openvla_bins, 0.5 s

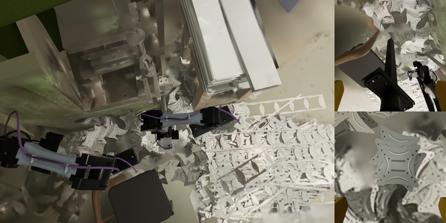R 4 180 1498, 2 43 90, -100 5 0, 92. L -437 163 864, 1 21 98, 25 -95 20, 93. Camera 1759, 0 -21 -98

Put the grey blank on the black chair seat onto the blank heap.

126 123 106 128 128 128 255 128 128 128 128 128 128 255
